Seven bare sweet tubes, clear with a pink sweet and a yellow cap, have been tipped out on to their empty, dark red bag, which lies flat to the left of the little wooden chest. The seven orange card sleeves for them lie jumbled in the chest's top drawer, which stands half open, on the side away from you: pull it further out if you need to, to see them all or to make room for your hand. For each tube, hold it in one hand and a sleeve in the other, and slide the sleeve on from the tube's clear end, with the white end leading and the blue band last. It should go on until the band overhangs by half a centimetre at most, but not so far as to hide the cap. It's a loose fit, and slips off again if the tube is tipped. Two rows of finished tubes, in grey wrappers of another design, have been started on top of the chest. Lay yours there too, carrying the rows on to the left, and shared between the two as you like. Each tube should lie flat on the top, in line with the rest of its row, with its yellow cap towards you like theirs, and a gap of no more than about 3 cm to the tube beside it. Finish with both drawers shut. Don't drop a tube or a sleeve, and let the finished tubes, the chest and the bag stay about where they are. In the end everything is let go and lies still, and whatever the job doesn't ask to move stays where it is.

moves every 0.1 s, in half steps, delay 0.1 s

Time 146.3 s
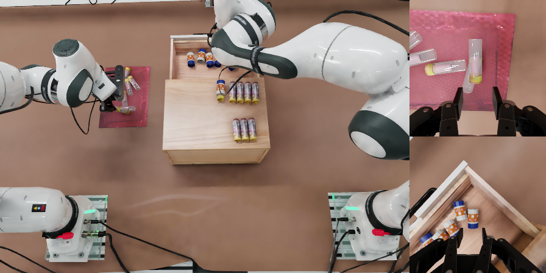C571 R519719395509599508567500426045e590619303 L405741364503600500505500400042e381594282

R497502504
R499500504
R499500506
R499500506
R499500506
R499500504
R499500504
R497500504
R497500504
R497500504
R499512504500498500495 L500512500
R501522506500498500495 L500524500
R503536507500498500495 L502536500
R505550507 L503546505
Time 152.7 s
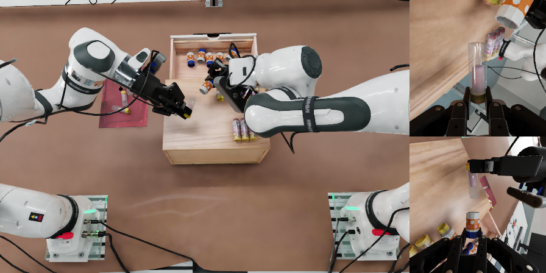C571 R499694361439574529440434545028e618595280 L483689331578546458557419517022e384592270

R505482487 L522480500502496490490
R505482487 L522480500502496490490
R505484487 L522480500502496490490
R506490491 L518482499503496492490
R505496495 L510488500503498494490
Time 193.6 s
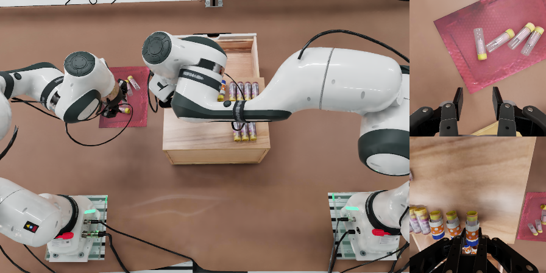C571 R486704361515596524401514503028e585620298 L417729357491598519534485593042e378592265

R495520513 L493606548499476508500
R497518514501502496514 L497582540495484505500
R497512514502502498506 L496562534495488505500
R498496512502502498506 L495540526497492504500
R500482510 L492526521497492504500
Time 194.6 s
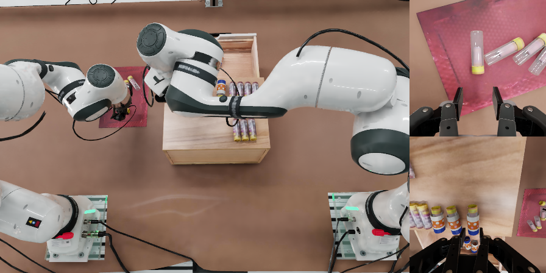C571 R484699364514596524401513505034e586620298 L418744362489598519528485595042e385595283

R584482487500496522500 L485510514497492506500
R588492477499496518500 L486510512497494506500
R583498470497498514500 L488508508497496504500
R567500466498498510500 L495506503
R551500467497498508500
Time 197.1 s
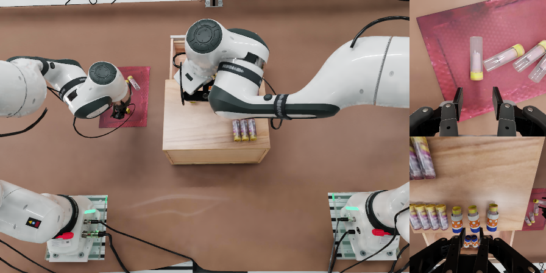C571 R497696362500597525400500503034e603604292 L416746364486597518525486596042e386595285

R496504501
R498504502
R498506502
R498504502
hold
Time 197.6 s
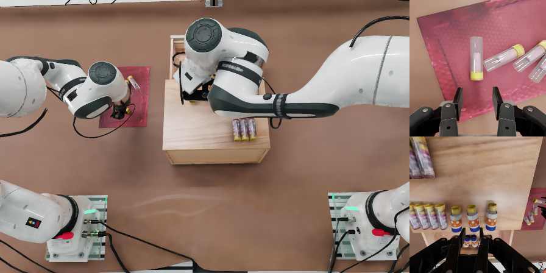C571 R497697363500597525400499503034e603604292 L416746364486597518525486596042e386595285

hold
hold
hold
hold
hold
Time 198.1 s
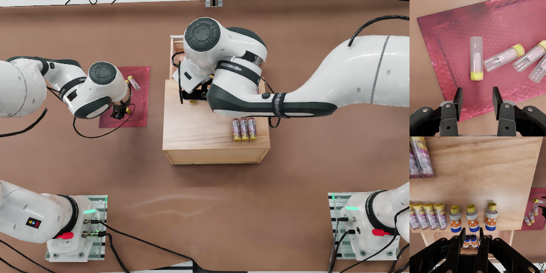C571 R497697363501597524400500503034e602605293 L416746364486597518525486596042e386595285

hold
R501506496500500500505
R501512496500500500505
R500524498500500500505
R500534498
R500542498
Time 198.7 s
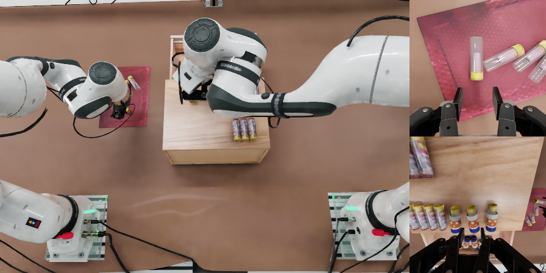C571 R497699363501597524400501503039e602605293 L416746364486597518525486596042e386595285

R498544500
R498538500
R500534502
R502526502506500503500
R504520503506502501500
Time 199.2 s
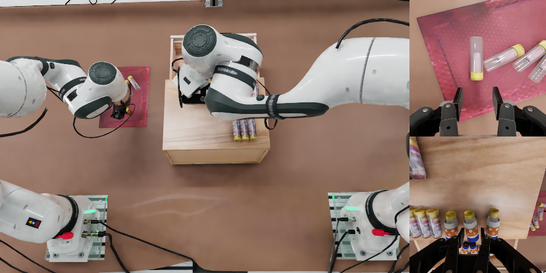C571 R496705362502598522400501503039e600607295 L416746364486597518525486596042e386595285

R506514503508502501500
R505510505508502501500
R505506505508502503500
R505506505508502503500
R505506505508502503460
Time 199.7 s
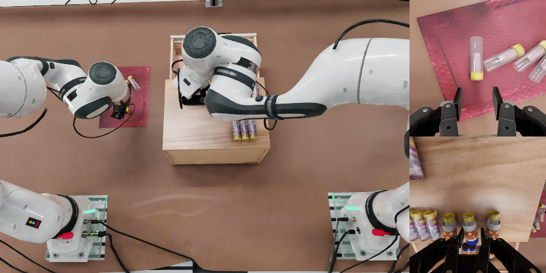C571 R496706362502598521400501502039e600607295 L416746364486597518525486596042e386595285

R507506505508502501460
R509504506508502501461
R509502504506502499471
R512502502504502499471
R512502500502500498471
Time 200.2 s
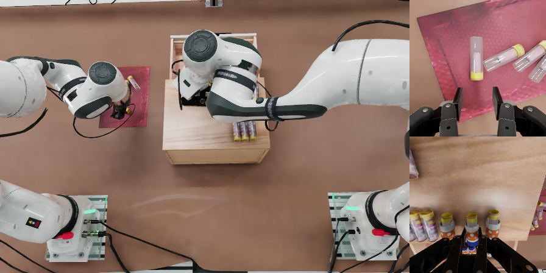C571 R495706362500597524400500503028e600607295 L416746364486597518525486596042e386595285

R512502500
R512502500
R510502500
R508502499
R504502499
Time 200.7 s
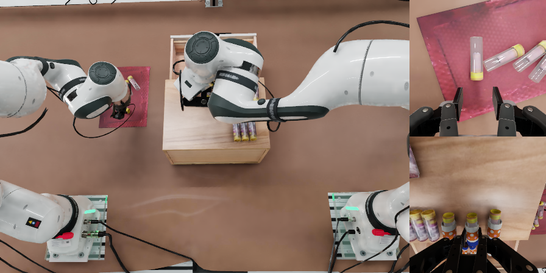C571 R496706363501597525400500503028e600607294 L416746364486597518525486596042e386595285

hold
R500502498500500500514
R500502498500500500507
R500502498500500500507
hold
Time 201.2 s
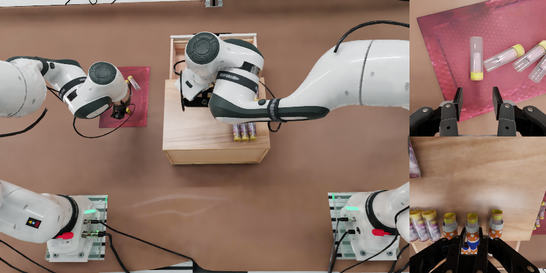C571 R498708362502597524400501503038e601606294 L416746364486597518525486596042e386595285

R492480501502502502500
R487466502501504504500
R489442504501514508500
R493424507498522510500
R500420520494548519500
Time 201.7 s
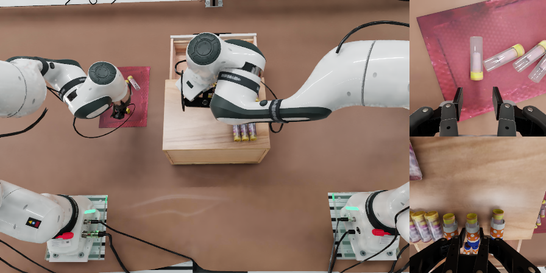C571 R498704363500597526400498508035e602605293 L416745364487598518525486596042e386595285

R507424530489570526500
R514450543481598535500
R520472557476616542500
R523488563472628544500
R520494569471632546500
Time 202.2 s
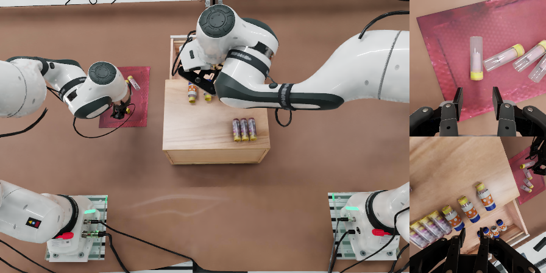C571 R504696372496597522426482565035e605603293 L416745364487598518525486596042e386595285

R514494570469632547500
R508494569467634547500
R505494570463634544500
R503496572462632542500
R497502573458632541500
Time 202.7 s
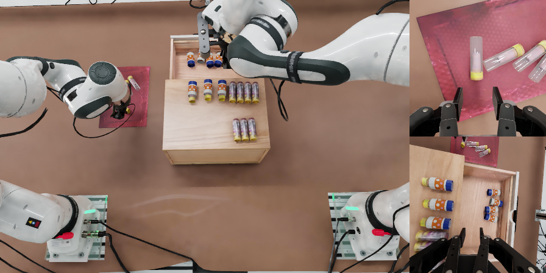C571 R513696385486598514510487599035e608604297 L416745364487598518525486596042e386595285

R493508574456632539500
R491516574455632536500
R489520573453632534500
R485522572449630533500
R485524572447630533500
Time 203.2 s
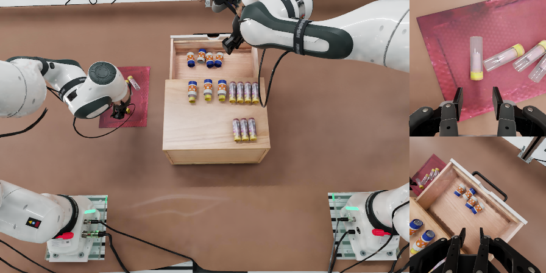C571 R519699396476597506583517552035e609607302 L416745364487598518525486596042e386595285

R481528570448620529500
R477534567449612525500
R464550554458586521500
R449562544466564518500
R437568531479538516500
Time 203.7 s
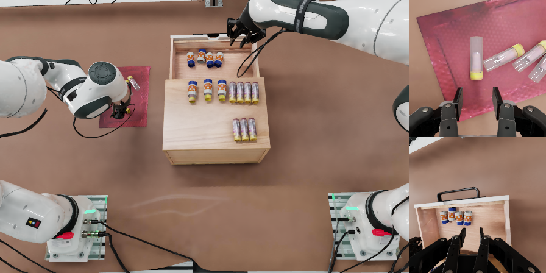C571 R522707405468595500593531481035e607612309 L416745364487598518525486596042e386595285

R431568524487520514500
R436554519494508513500
R436538515496504511500
R443518514496502511500
R449506513496500511500
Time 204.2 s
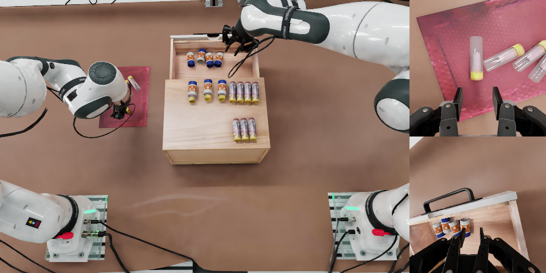C571 R518719406467595499591531472035e604617313 L416745364487598518525486596042e386595285

R453498514496500511500
R457494512496500511500
R459494513496500511500
R459496511496500511500
R459496511496500511500
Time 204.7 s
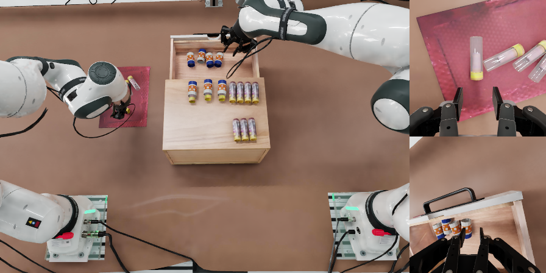C571 R516719406466594499590532471035e602619314 L416745364487598518525486596042e386595285

R465496512498498510500
R473494513499498508500
R486488512501498506500
R494486509
R502488502
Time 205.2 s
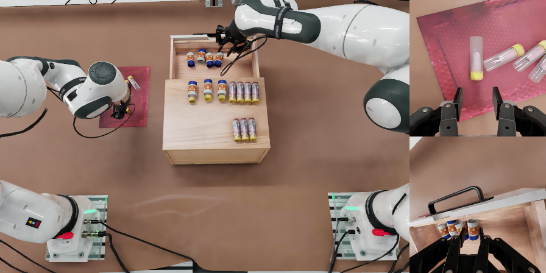C571 R512720408463593498589535470035e601621315 L416745364487598518525486596042e386595285

R504492499
R505496495
R503498492
R503498492
R503498494
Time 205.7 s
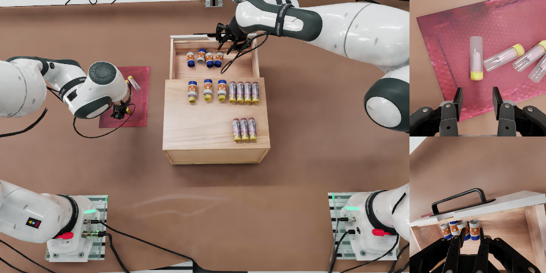C571 R512719408462592498589536471035e602621316 L416745364487598518525486596042e386595285

R505498495
R505500495
R505500495
R505500495
R505500495
R505498495
R505498495
R505498497
R502498498
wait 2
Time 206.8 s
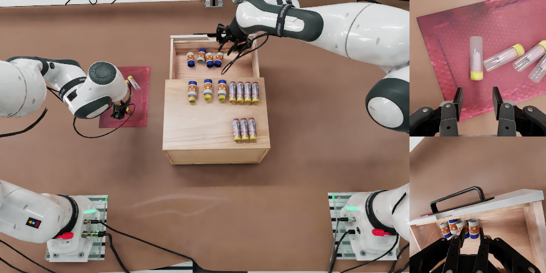C571 R512719407462593498589536471035e602620315 L416745364487598518525486596042e386595285

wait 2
R494510501500498500500 L499512504
R490520498 L497524506
R486530499 L495536507
R480538500 L494544509
R477542504 L494546511
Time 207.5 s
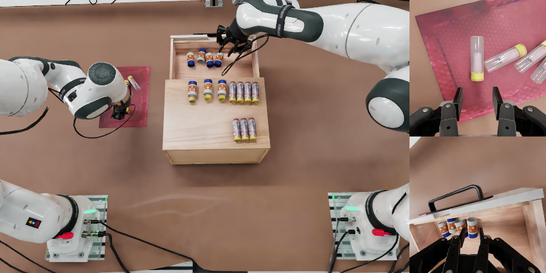C571 R512720406463593497589535471035e602620315 L416748364488598517525487596042e386597288

R474544507 L495546513
R474542509 L498542512
R475538512 L498538512
R475530512 L501532508
R475526512 L501526508
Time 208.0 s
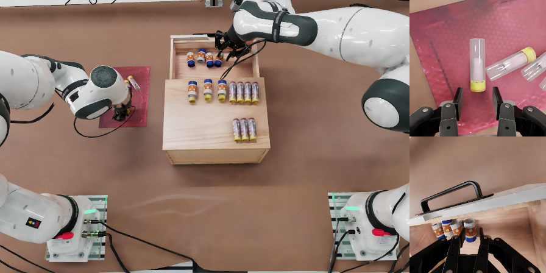C571 R511726405463593497589535471035e601622316 L414756365488598516525487596042e388599295

R477522514 L501520506
R477520514 L501516506
R479520514 L501514504
R479520514 L501512504
R479520514 L502508502
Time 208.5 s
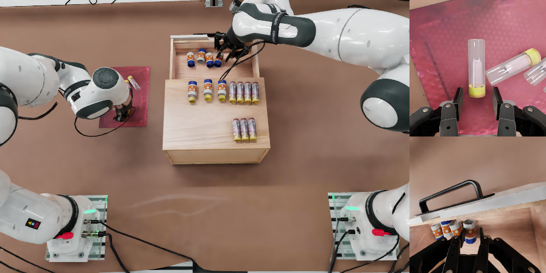C571 R511726405463593497589535471035e600623317 L414758366487598516525487596042e389601298

R479520514 L502506502
R481518513 L502504502
R488516512 L502504502
R494512509 L502504502
R499502508 L502504500
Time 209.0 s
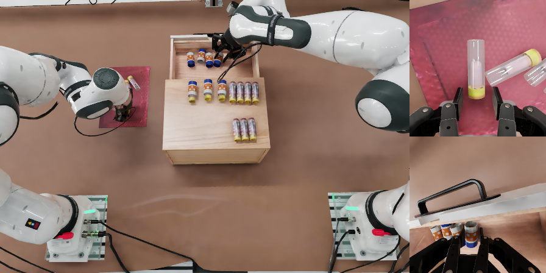C571 R508729406462593497589536472035e599625317 L414759366487598517525487596042e390602298

R501496504 L502504500
R504496501
R504496501
R504496501
R504496501
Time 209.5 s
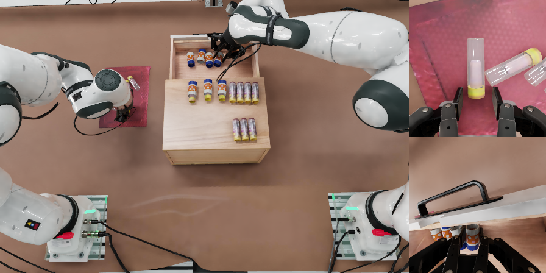C571 R508729407462592497589536472035e598626318 L414759366487598518525486596042e390602299

R504496501
R504496499
R502496498
R500496498
R501496496
R501496496
R501496496
R501496496
R501496496
R501496496
R501496496
R501496496
R500496498
R502496498
R502496498
R502498498
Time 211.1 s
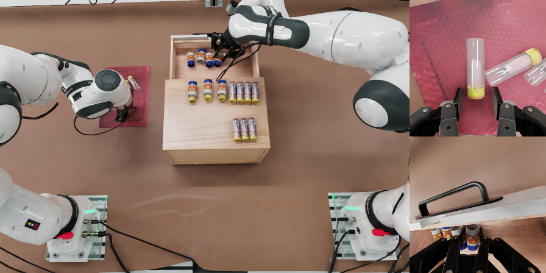C571 R508729407462592498589536472035e598626318 L414759366487598518525486596042e390602299

hold
hold
hold
hold
R504502501500498498464 L500498498500500500460
R504500501500498498464 L500498498500500500460
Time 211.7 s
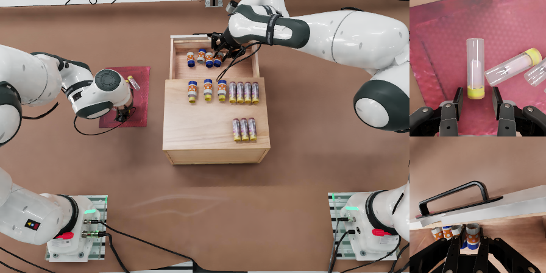C571 R508728407462592497589536472035e599625318 L414759366487598518525486596041e390602299

R502500500500500498465 L500498498500500500460
R502502502502500498471 L500498498500500500474
R504492501502500498471 L501488496500500500478
R508484501502500498471 L503480494500500500478
R520454502 L506448491500500500478
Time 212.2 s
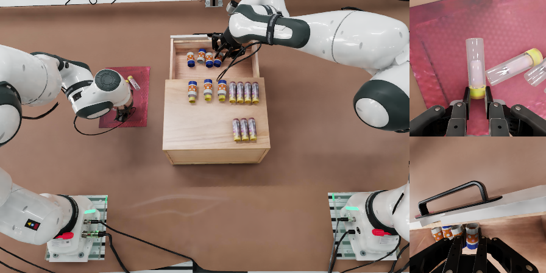C571 R508728407462593497589536472028e599624317 L414759367487597518525486596022e390601297

R532428502 L509418485
R545396496504492499490 L512378470494506497490
R554376492506486499490 L512348455491514492490
R550384473522458500490 L533334431483530472490
R543404455535434500490 L551330410474542453490
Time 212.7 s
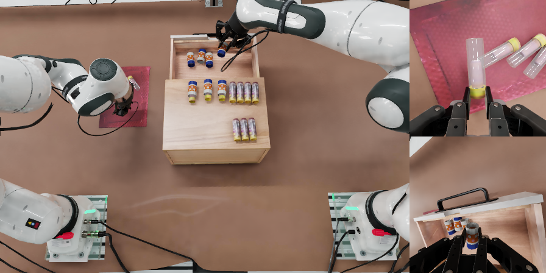C571 R513709408462592499591537480028e603617313 L420741366492598516529487595022e385596283

R526434434551406499490 L578334394470552431490e412472325
R513454417561388499490 L605334385467558415490e405486354
R504464413567378498490 L631332384469560403490e403496385
R504468411572374495490 L649328387474560396490e408504416
R506466414575376491490 L660336395486558398490
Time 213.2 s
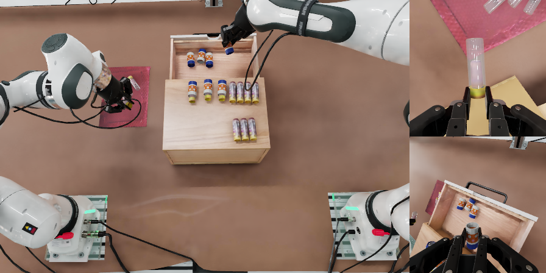C571 R514697397460591505576531557028e611606302 L433715349535593494550487586022e373591261

R510464414577376490490 L659352407497554408490
R509466408577382488490 L659380411511552419490
R510470404577388488490 L661398412522550427490
R509478394578398486490 L663414408535548433490
R511484386578404484490 L662426404542546439490
